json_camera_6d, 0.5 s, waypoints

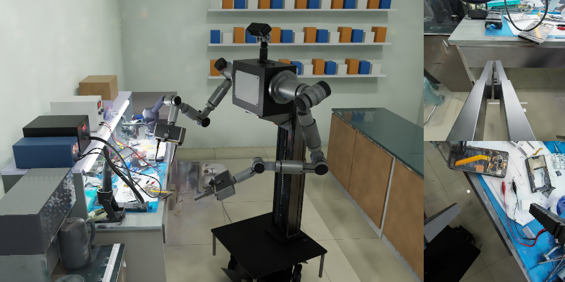R -247 90 1912, -21 97 -9, -90 -15 41, 92. L -65 254 1665, -88 45 14, -4 -37 93, 3. Base. Camera 861, 0 -94 -34
{"right": {"position": [-0.247, 0.090, 1.912], "rotation": [-0.382, -0.165, -0.909, -0.900, -0.155, 0.407], "gripper": 0.092}, "left": {"position": [-0.065, 0.254, 1.665], "rotation": [-0.466, -0.816, -0.342, -0.041, -0.366, 0.930], "gripper": 0.003}, "base": [0.000, 0.000, 0.000]}

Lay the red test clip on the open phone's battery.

{"right": {"position": [-0.248, 0.089, 1.912], "rotation": [-0.382, -0.168, -0.909, -0.900, -0.156, 0.407], "gripper": 0.092}, "left": {"position": [-0.065, 0.254, 1.665], "rotation": [-0.466, -0.815, -0.344, -0.045, -0.366, 0.929], "gripper": 0.003}, "base": [0.024, 0.000, 0.011]}
